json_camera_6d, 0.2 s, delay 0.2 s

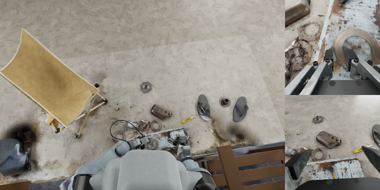R 224 239 1314, -11 -55 83, 99 -10 7, 101. L 52 334 1459, 61 -1 79, 40 87 -30, 19. Camera 1561, 1 -33 -94
{"right": {"position": [0.224, 0.239, 1.314], "rotation": [-0.046, -0.827, -0.560, 0.993, -0.100, 0.066], "gripper": 0.101}, "left": {"position": [0.052, 0.334, 1.459], "rotation": [0.685, -0.496, -0.533, 0.397, 0.868, -0.298], "gripper": 0.019}}

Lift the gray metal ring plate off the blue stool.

{"right": {"position": [0.224, 0.239, 1.314], "rotation": [-0.046, -0.827, -0.560, 0.993, -0.100, 0.066], "gripper": 0.101}, "left": {"position": [0.052, 0.333, 1.452], "rotation": [0.690, -0.495, -0.528, 0.398, 0.869, -0.295], "gripper": 0.000}}
